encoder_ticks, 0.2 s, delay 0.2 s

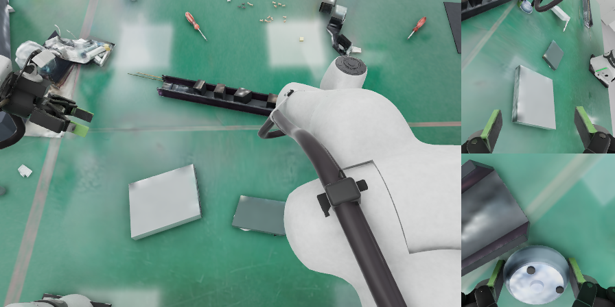R joints 42 43 -33 -109 36 141 23, 609 -232 2, 0 0 -100, -56 -83 0, 80. L joints 1 -1 24 -135 -48 98 95, 427 332 253, -1 -83 -56, -70 -39 59, 91. Camera 120 -39 851, 43 6 -90, 15 -99 0
2529,2540,1675,810,2461,3657,2311,80,2057,2033,2325,516,1498,3161,3130,91

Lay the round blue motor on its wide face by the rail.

2533,2534,1673,804,2459,3657,2312,91,2052,2002,2317,467,1521,3210,3111,51
